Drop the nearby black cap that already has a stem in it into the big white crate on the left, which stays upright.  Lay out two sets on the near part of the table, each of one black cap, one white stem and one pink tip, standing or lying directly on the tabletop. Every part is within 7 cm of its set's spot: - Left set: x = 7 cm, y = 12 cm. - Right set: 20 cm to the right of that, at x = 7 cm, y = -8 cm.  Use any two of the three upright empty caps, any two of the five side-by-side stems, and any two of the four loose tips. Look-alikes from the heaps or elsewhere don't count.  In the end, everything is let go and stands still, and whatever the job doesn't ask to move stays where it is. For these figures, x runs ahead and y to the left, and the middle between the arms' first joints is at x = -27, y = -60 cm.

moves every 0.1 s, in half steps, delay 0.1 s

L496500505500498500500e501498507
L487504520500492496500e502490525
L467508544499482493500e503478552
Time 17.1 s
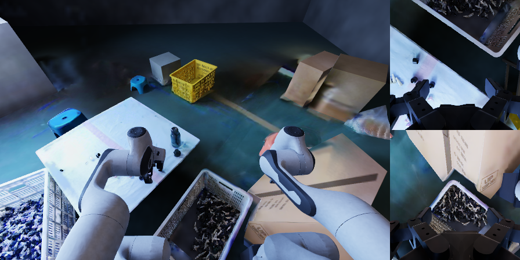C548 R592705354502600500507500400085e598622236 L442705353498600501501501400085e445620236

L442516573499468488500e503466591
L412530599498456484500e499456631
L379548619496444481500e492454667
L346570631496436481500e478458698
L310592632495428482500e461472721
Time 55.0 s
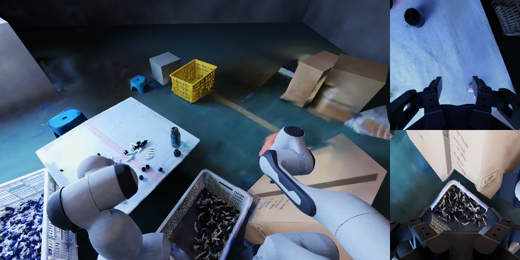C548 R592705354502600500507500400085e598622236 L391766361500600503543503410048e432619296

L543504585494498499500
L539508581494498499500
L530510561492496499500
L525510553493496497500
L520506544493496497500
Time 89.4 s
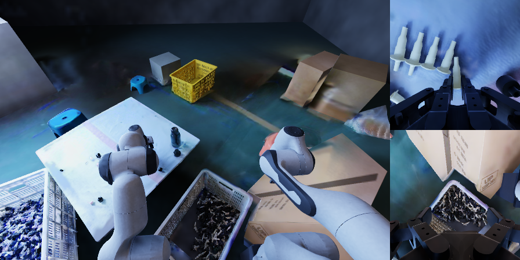C548 R592705354502600500507500400085e598622236 L404778425501600500540499408012e435647335

L499498497499500502488
L499498497499500502488
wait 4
L499474497
L501450498
L502422490
L507400479
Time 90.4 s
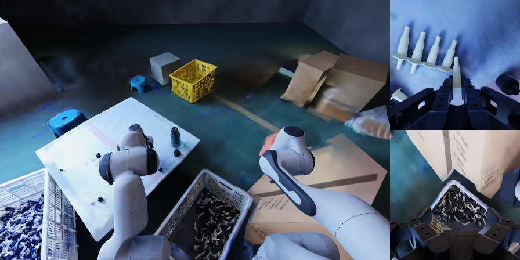C548 R592705354502600500507500400085e598622236 L404775426500600501540501408012e436645333

L508418477
L508444477
L506474481
L503492484
L503500488
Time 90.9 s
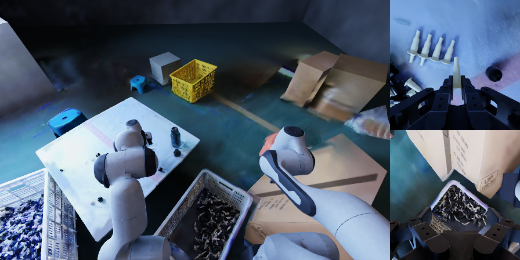C548 R592705354502600500507500400085e598622236 L404765423500600501539501408012e437640328

L501498492
L502494496
L501494498
L500494500
L499496502
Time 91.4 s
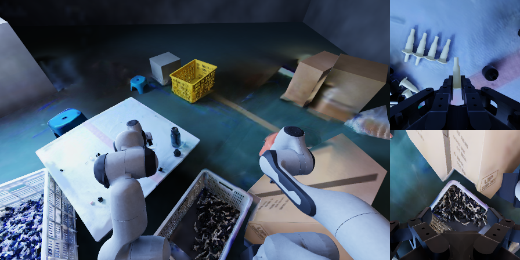C548 R592705354502600500507500400085e598622236 L404765422500600499540499408012e437639328

hold
hold
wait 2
L490500474501492498490
L480500445501486498490
L473500422501482498490
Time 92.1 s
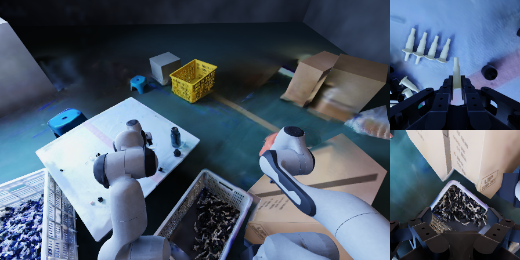C548 R592705354502600500507500400085e598622236 L403765419500600498543498410012e437637326

L471498406503478499490
L471496402504476500490
L475496399507476499490
L485496421507482499490
L485496421509480500490
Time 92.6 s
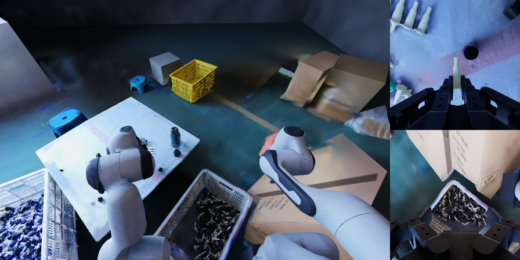C548 R592705354502600500507500400085e598622236 L397765403500600496554497416012e436632320

L483496420509480500490
L478498411509476500490
L482498427507482499490
L481496424507480499490
L479494423509480500490
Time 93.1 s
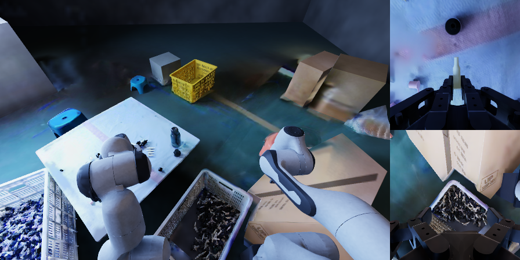C548 R592705354502600500507500400085e598622236 L393765390500600496563497422012e435627313

L476496415509476500490
L481496430509480500490
L480496428509480500490
L477496424508480501490
L475498414508478501490
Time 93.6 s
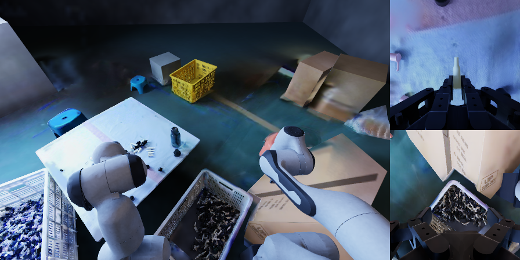C548 R592705354502600500507500400085e598622236 L388765374501600496573497431012e433623306

L479498429508482501490
L479510429507482503490
L479518434507482503490
L477526437507482503490
L479526445507482503490
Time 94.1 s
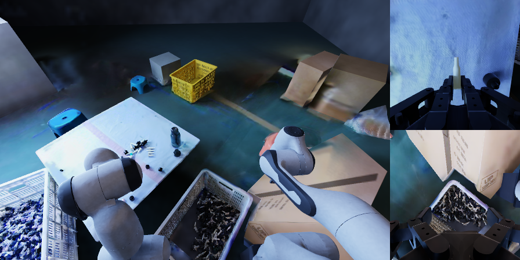C548 R592705354502600500507500400085e598622236 L385768361501600497580497440012e432621302

L483530464507486503490
L489530484507492503490
L493532497507496503490
L492534503505498502490
L491536505505500502490
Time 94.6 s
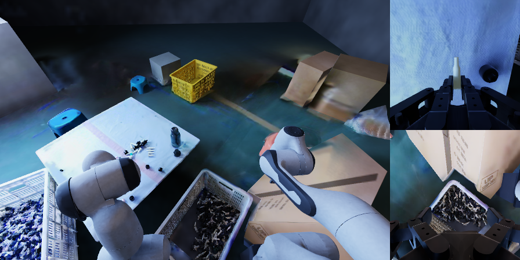C548 R592705354502600500507500400085e598622236 L385772357502600498583497444012e431622302

L489536506505500502490
L487534505505502502490
L486528507505502502490
L483522508505502504490
L484516511505500504490
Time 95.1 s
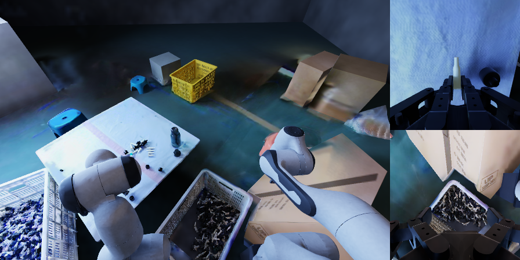C548 R592705354502600500507500400085e598622236 L385776356502600498583497444012e430623305

L484512511505500504490
L486512511505500502490
L488512508505500502525
L492512503504502502525
L494508499501502503524
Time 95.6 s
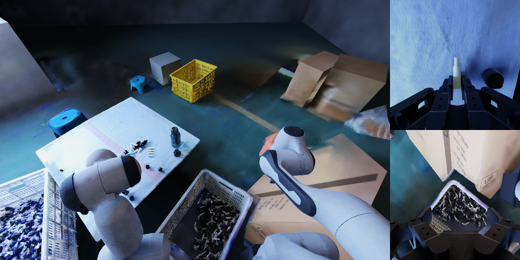C548 R592705354502600500507500400085e598622236 L384777356501600499583498444025e430624306

L496506500501500503515
L497502503502500501507
L497502501
hold
hold
hold
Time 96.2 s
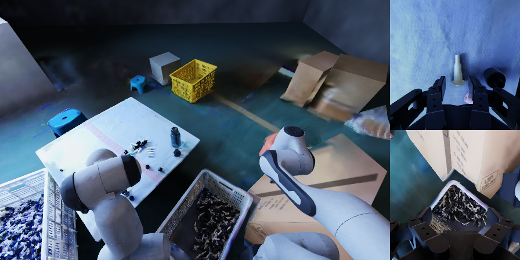C548 R592705354502600500507500400085e598622236 L384777356501600499583499444036e430624307

hold
hold
hold
hold
hold
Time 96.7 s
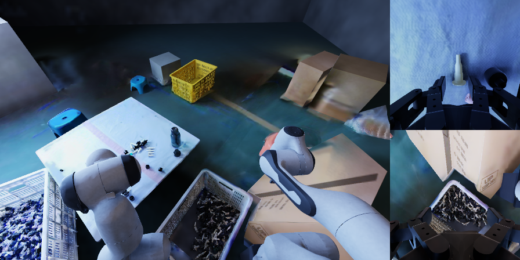C548 R592705354502600500507500400085e598622236 L384777356501600500583499444036e430623306

L500470500
L503438499
L512426523500494500500
L531420544500486500500
L542428558499482497500
L548450569497478497533
L546470575495476498533
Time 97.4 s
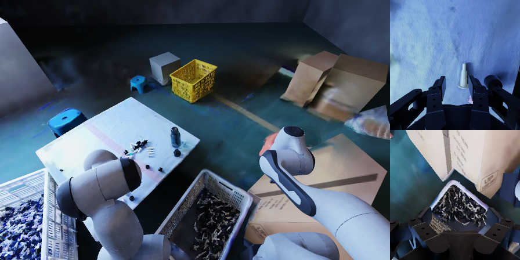C548 R592705354502600500507500400085e598622236 L387767365500600503586502449039e432621302

L542484578494476499530
L528492554492482499521
L529500559492480499513
L528506565492478499500
L533506578492474499500
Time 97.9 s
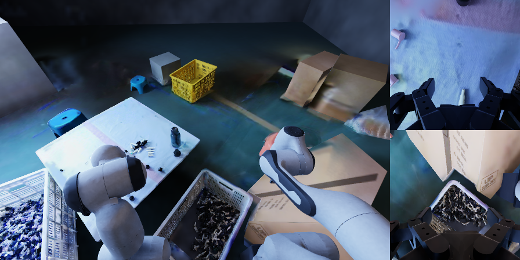C548 R592705354502600500507500400085e598622236 L393765378500600503591501459069e435622305

L529506563494480499500
L531506568494480499500
L531506573494478499500
L533504583493474497500
L526502564495480498500
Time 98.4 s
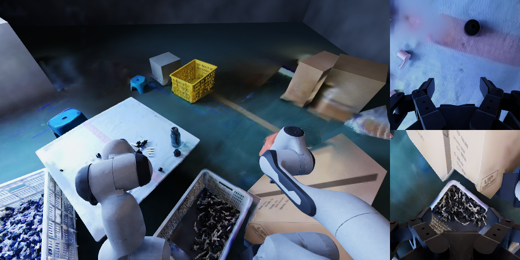C548 R592705354502600500507500400085e598622236 L399766393500600503596501471069e438627313

L528504569494478499500
L529504572494476499500
L535504583494474499500
L528502565494480499500
L530502570494480499500
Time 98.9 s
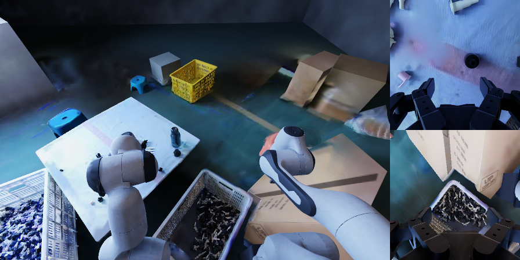C548 R592705354502600500507500400085e598622236 L404767406500600503598500482069e441632320

L530504575494476499500
L531502579494474499500
L525500566494480499500
L523502561494482499500
L520500553494484499500
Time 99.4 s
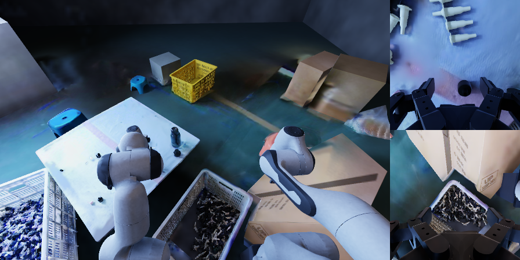C548 R592705354502600500507500400085e598622236 L409768418501600503600499492069e443637326

L516498547493484501500
L515496540493486501500
L515496535493486501500
L512496527495488502500
L511494525496488500500
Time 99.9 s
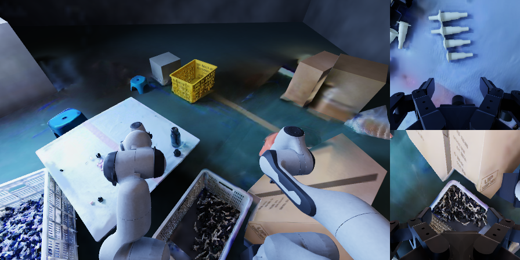C548 R592705354502600500507500400085e598622236 L412768424501600502600499498069e444641330

L508494521496490500500
L509492519494490499500
L509492519493490501500
L509492515495492502500
L507492510495494502500
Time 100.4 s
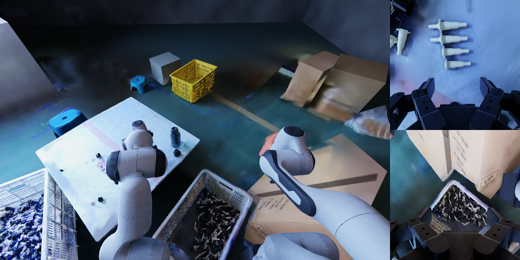C548 R592705354502600500507500400085e598622236 L413769428501600502600499501069e445643332

L505492502495494502500
L503490499495494502500
L503490499495494502500
L503490499495496502500
L501490498495496502500
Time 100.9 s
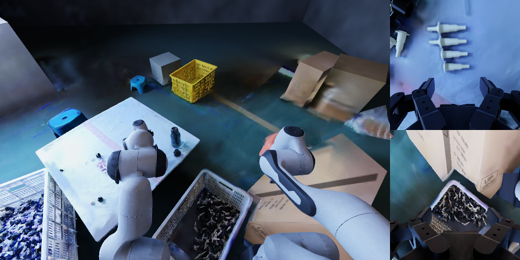C548 R592705354502600500507500400085e598622236 L414768428501600502600499503069e445643332

L498492499
L496496498
L495500498
L495502498
L495502498
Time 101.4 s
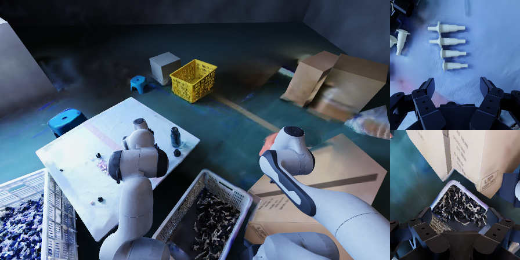C548 R592705354502600500507500400085e598622236 L414767428501600500600499504069e446644332

hold
hold
hold
hold
L498516510
L496530520
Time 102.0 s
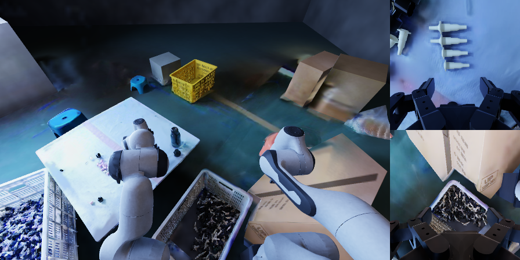C548 R592705354502600500507500400085e598622236 L413768428500600500600500504069e446645333

L495534522
L496542518
L498540514
L500536511
L501530512504498495500
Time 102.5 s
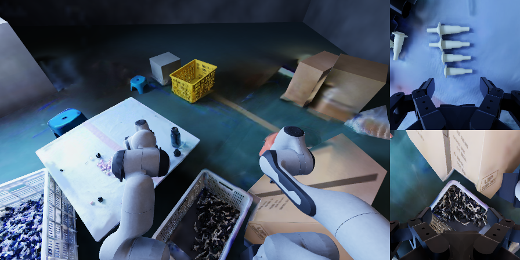C548 R592705354502600500507500400085e598622236 L412774429498600497600502503069e446649336

L501526512504498495500
L503524512507498494500
L502524514507498494500
L504524515507498494500
L504520515509498495500
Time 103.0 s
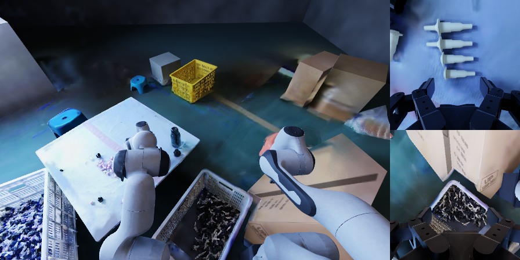C548 R592705354502600500507500400085e598622236 L412778429498600496600502503069e446651337

L504514515509498495500
L506510516509498495500
L507506514509498495500
L507506514510498493500
L505506513510498493500
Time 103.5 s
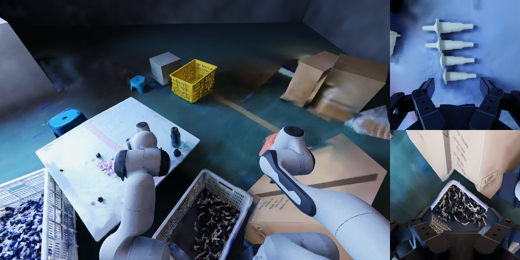C548 R592705354502600500507500400085e598622236 L412779430498600497600502503069e446652338

L505506509507498494500
L501504503
hold
hold
hold
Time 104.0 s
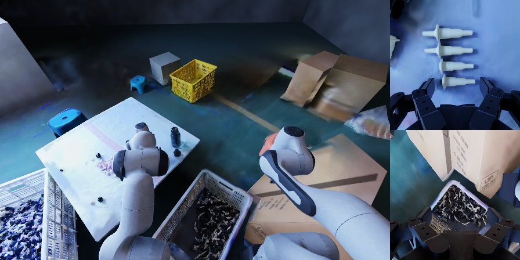C548 R592705354502600500507500400085e598622236 L412779431500600500600500504069e445652338

hold
hold
hold
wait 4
L501496498500500500460
L501496498500500500460
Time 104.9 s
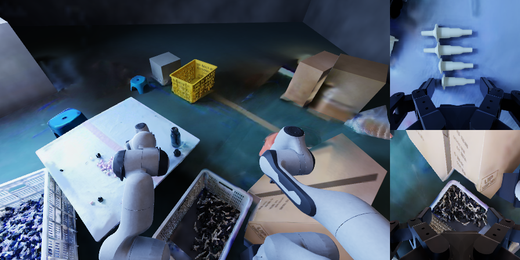C548 R592705354502600500507500400085e598622236 L412780431500600500600500504061e445652338

L501496498500500500460
L501496498500500500460
L503500499498500499460
L501502498498500499460
L503502499498500499460
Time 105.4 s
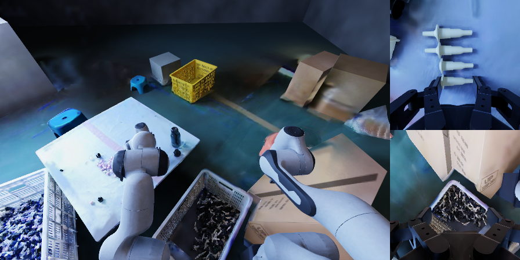C548 R592705354502600500507500400085e598622236 L412779431500600501600500504045e445651338

L503502499498500499460
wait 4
L501468498
L502434496
L479424478
L456420461
